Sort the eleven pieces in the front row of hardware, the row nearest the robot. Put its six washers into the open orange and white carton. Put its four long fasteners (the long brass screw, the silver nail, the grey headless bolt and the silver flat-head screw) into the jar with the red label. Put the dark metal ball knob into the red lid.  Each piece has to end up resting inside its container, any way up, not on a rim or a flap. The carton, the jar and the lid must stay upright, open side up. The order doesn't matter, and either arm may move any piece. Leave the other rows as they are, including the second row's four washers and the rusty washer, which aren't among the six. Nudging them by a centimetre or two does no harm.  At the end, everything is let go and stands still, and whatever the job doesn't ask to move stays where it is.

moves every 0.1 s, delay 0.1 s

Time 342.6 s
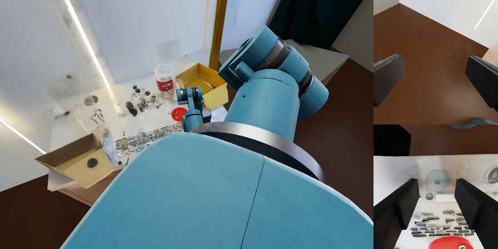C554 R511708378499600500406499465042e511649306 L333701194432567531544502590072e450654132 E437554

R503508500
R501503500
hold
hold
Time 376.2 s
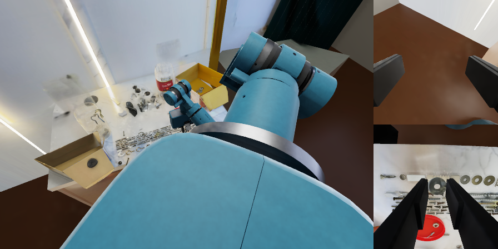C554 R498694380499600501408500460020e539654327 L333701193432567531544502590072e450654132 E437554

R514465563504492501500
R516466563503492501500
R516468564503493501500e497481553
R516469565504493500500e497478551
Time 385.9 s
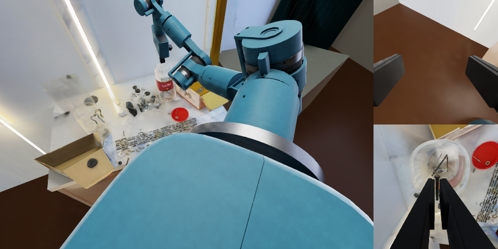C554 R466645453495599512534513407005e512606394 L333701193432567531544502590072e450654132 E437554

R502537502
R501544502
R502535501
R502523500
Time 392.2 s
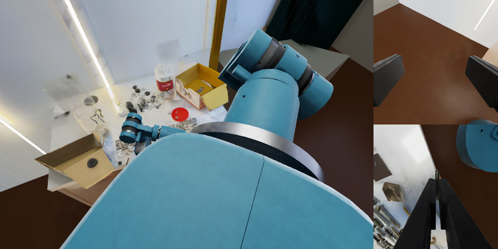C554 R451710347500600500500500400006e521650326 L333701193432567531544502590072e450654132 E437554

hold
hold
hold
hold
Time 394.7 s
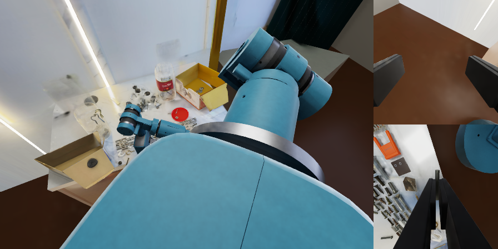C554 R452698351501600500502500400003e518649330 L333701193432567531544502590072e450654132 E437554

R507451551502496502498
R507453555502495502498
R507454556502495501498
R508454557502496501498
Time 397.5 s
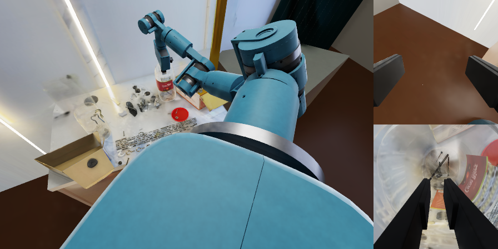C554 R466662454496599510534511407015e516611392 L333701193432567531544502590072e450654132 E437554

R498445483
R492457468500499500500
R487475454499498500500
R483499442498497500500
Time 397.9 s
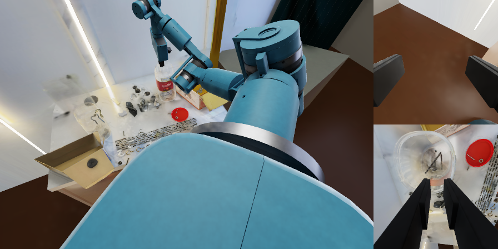C554 R465644443497599510534511407015e513609392 L333701193432567531544502590072e450654132 E437554

R480514437498498500500
R481525436498498499500
R481529437498497499500
R482532438498497499500
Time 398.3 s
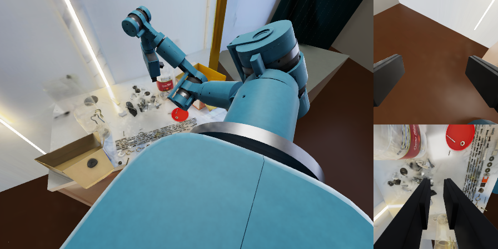C554 R458650417497600507537508407015e508621380 L333701193432567531544502590072e450654132 E437554

R483533439498497499500
R483534439498498499500e491528454
R483534438498498499500e491526452
R482534437497497499500
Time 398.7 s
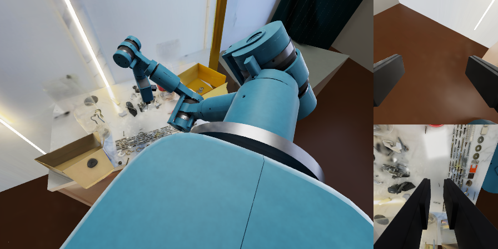C554 R451663392498600505540505408015e506633363 L333701193432567531544502590072e450654132 E437554

R483534438498497499500
R484534439498498499500
R484534439498498499500
R484536441498498500500
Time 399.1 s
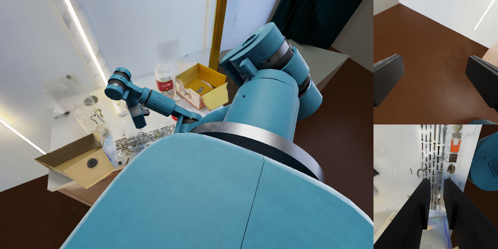C554 R444678366499600502542502409015e505641346 L333701193432567531544502590072e450654132 E437554

R485539444498498500500
R491540460
R495540475499499499500
R499530488
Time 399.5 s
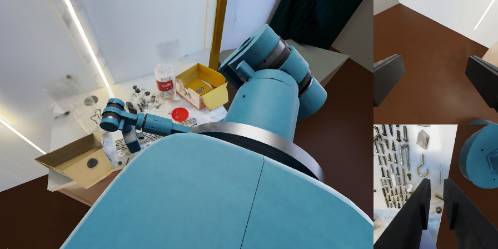C554 R438694347499600500544500410015e507645333 L333701193432567531544502590072e450654132 E437554

R501520496
R501510500
R501502500
hold
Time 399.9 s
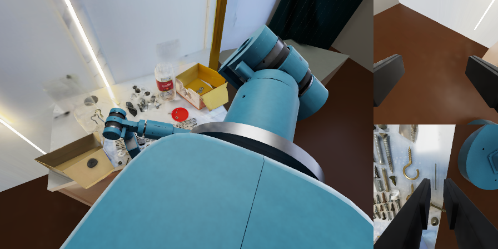C554 R438701345500600500544500410015e509646331 L333701193432567531544502590072e450654132 E437554

hold
R500509500
R501518501
R502518501
R502516501
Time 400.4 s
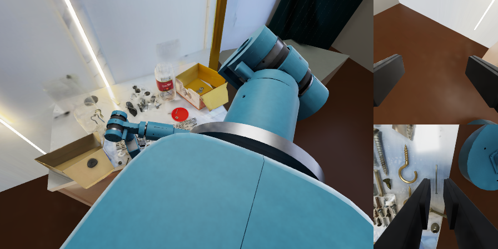C554 R438706345500600500544500410015e510646331 L333701193432567531544502590072e450654132 E437554

R502511501
R501507501
R500503500e501499507
Re501499506
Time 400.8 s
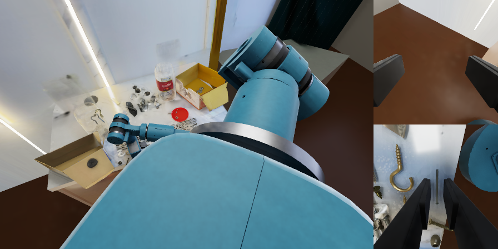C554 R439710346500600500544500410015e511647331 L333701193432567531544502590072e450654132 E437554

hold
hold
hold
R500500500499500500486
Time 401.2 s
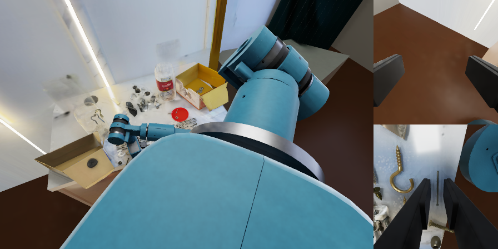C554 R439710346500600500544500410015e511647332 L333701193432567531544502590072e450654132 E437554

R500500500499500500486
hold
hold
hold
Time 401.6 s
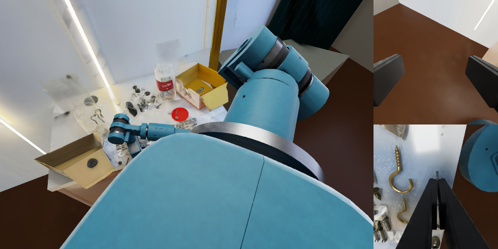C554 R439710346500600499544499410002e511646332 L333701193432567531544502590072e450654132 E437554

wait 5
R500487501
R501475502
R503460518501500501499
R508450534502501501499
R511449546
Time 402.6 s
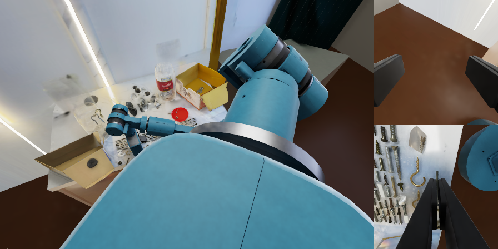C554 R441698351500600500544500410002e510645336 L333701193432567531544502590072e450654132 E437554

R512452552502502501499
R513454555502502501499
R513454556502502501499
R514454556502502501499
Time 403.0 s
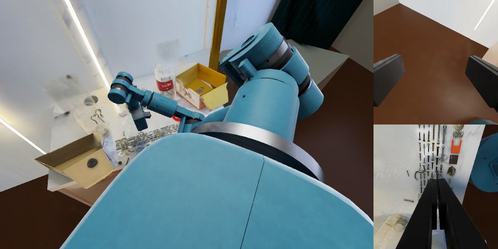C554 R446678372500600502542502409002e507640351 L333701193432567531544502590072e450654132 E437554

R514454556502502501499
R514454557502502501499e492476535
R514454556502502502499e492474535
R514456556502503502499
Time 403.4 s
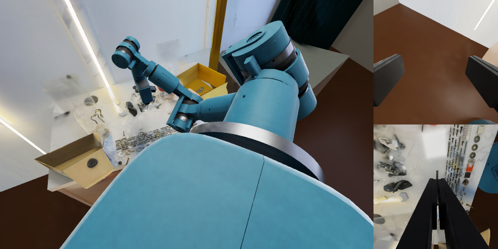C554 R452659396498600505541505409002e505630367 L333701193432567531544502590072e450654132 E437554

R515458558502502501499
R516465562502502501499
R518472565502503501499
R520487568502503501499
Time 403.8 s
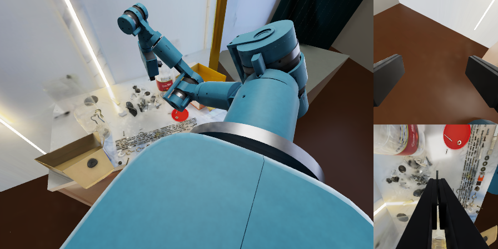C554 R458644421497600507538508408002e505617382 L333701193432567531544502590072e450654132 E437554

R520499569502503501499
R519518562502503500499
R516533555
R511542532501501500499
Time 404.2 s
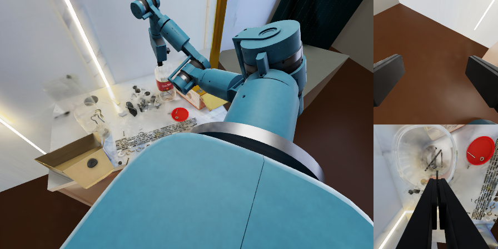C554 R465647448496599510535511407002e512609392 L333701193432567531544502590072e450654132 E437554

R505544513
R502536504
R501523500
R500510500
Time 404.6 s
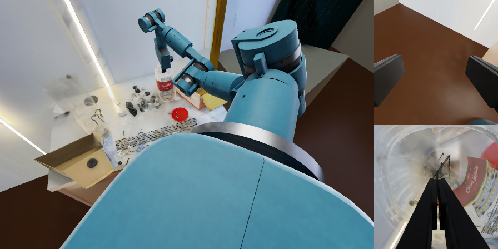C554 R467663455495599511534512407002e515611392 L333701193432567531544502590072e450654132 E437554

R500503500
hold
hold
hold
R500499499500500500515
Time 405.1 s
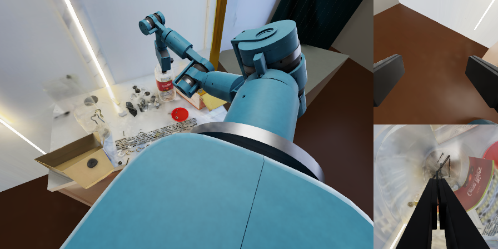C554 R467665455496599510534511407002e515612392 L333701193432567531544502590072e450654132 E437554

R499497499500500500515
R500488499500500500509
R501480498
R500462493500499500500
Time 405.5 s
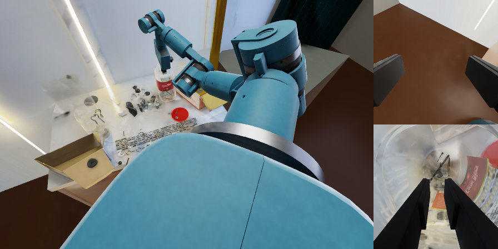C554 R467662454496599510535511407016e515611392 L333701193432567531544502590072e450654132 E437554

R499447488499498500500
R492455475497494500500
R486469462495490500500
R479493450493485500500
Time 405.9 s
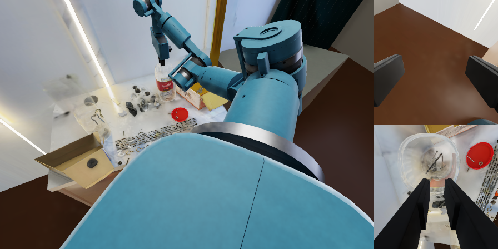C554 R466644446496600507540508409017e511607393 L333701193432567531544502590072e450654132 E437554

R475511443492482500500
R476522441491482500500
R476525442491482501500
R477528442491482501500
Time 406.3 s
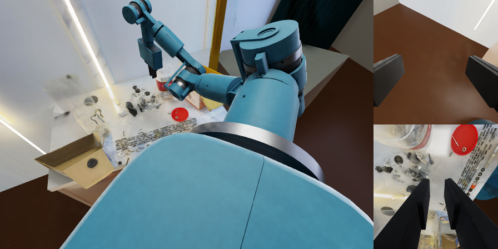C554 R456648423496600494562498422017e506613386 L333701193432567531544502590072e450654132 E437554

R477529443492482502500
R477530444492483503500
R478531443491483503500
R478531443491483503500
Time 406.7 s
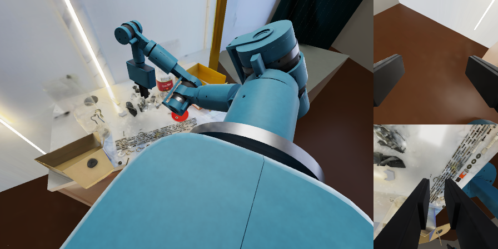C554 R447660399496598480581491442017e503622376 L333701193432567531544502590072e450654132 E437554

R478531444492484504500
R478532444492484504500
R478532444491484505500
R478531444491484506500
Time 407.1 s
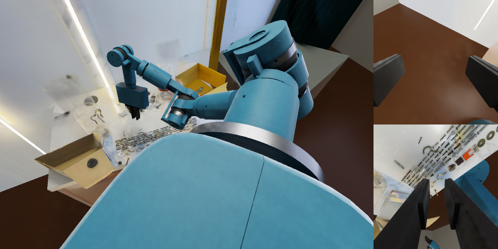C554 R437674375496594467593491465017e500629365 L333701193432567531544502590072e450654132 E437554

R479532444492484506500e489512470
R481534446492486505500e490511469
R482535447493488505500
R488533459495492504500
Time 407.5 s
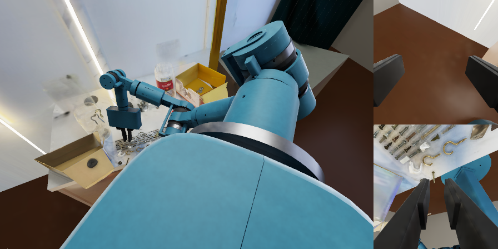C554 R428688352497589455599497487017e497633354 L333701193432567531544502590072e450654132 E437554

R494531470497496502500
R498524482
R500516488
R500508495
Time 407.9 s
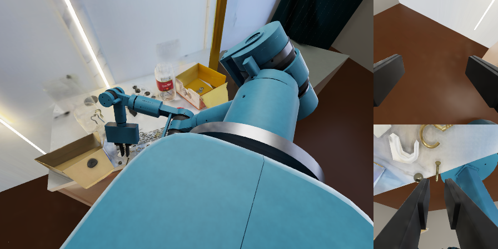C554 R425699341496587451600500493017e497636348 L333701193432567531544502590072e450654132 E437554

R500502498
hold
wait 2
R500508498500501500500
R500516496500503500500
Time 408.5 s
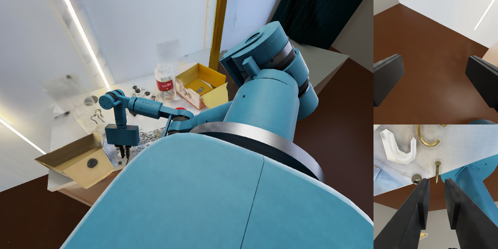C554 R425701340496587451600500493017e497636347 L333701193432567531544502590072e450654132 E437554

R501516494
R500514494
R499510495
R500506496
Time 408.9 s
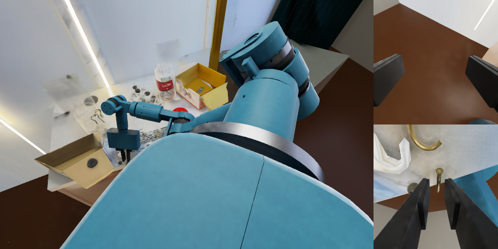C554 R425707338495587452600500490017e497637345 L333701193432567531544502590072e450654132 E437554

R500502498
hold
hold
hold
R500500500500500500489
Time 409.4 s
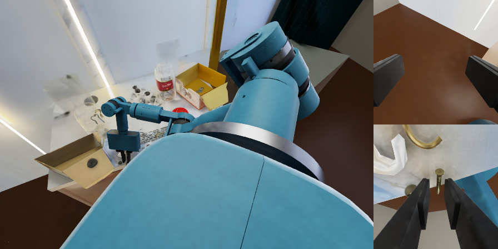C554 R425708337495587451600500490017e497637344 L333701193432567531544502590072e450654132 E437554

R500500500500500500489
hold
hold
hold
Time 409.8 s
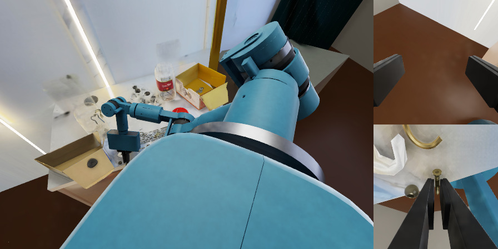C554 R425708337495587451600500490006e497637344 L333701193432567531544502590072e450654132 E437554

hold
R500500500500500499505
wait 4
R501489506
R502479511
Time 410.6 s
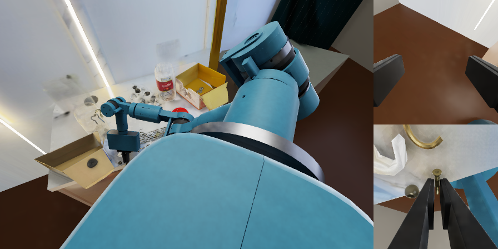C554 R425708337496587452600499491006e497637345 L333701193432567531544502590072e450654132 E437554

R503462523501502500500
R505449533
R509447542503505498500
R512449547505509496500
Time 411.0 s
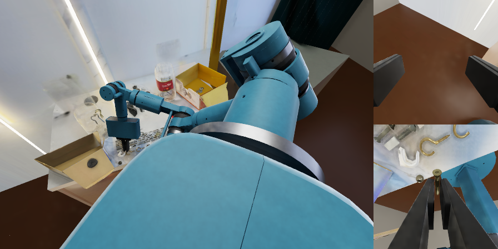C554 R428691348496588453599498488006e497634351 L333701193432567531544502590072e450654132 E437554

R516453551507512495500
R518456554508514495500
R520459556508515494500
R522460556509516494500
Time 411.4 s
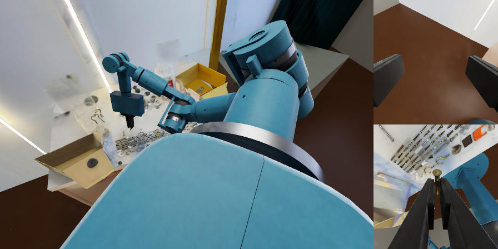C554 R435672369496593462595492469006e498629362 L333701193432567531544502590072e450654132 E437554

R522461556509517495500
R522461556509518495500
R523461557509518496500
R523462557510518497500
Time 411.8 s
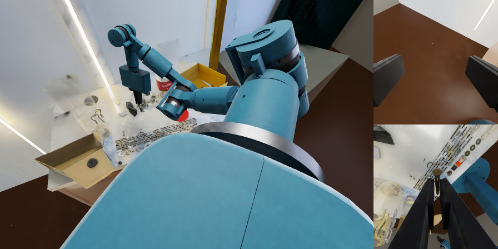C554 R444656393496597476583490445006e498621374 L333701193432567531544502590072e450654132 E437554

R524466559510518497500e504477525
R525469560509518497500
R525475562509519498500
R526482565510520499500
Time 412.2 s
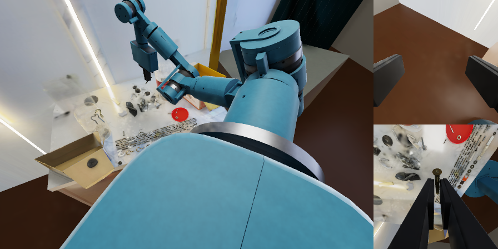C554 R454642418496600492565496424006e501612384 L333701193432567531544502590072e450654132 E437554

R526494566509519500500
R526504566509518500500
R522525553507515500500
R516542541505511500500
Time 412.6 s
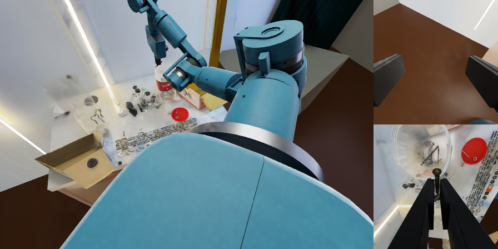C554 R463642445495600507542508409006e508607392 L333701193432567531544502590072e450654132 E437554

R510548522502506500500
R504546507
R502534501
R501523500
